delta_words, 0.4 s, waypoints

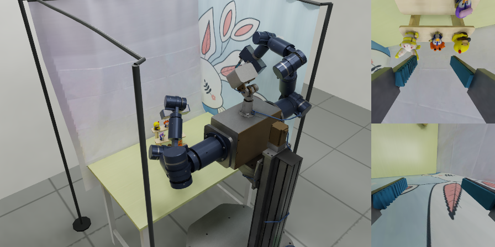R 337 854 1787, -36 84 41, -54 -55 63, 92. L -95 1096 1674, -27 70 65, -92 0 -39, 57. Camera 1345, 0 56 83, 100 0 0

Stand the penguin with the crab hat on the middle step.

R right 0 tipaway 0 close 1 L left 2 down 6 away 1 tipnear 1 close 1
